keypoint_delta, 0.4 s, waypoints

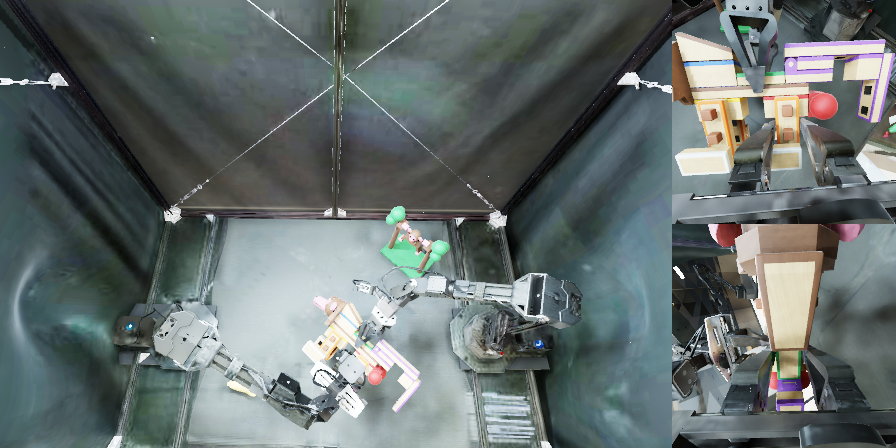R 81 1070 179, -67 50 -55, 39 87 31, 31. L 64 1069 105, 51 72 48, 73 -6 -68, 30. Camera 1241, 1 89 45, 100 -2 0

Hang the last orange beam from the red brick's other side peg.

R502503503512532513489478494 L497497496515498485494501507
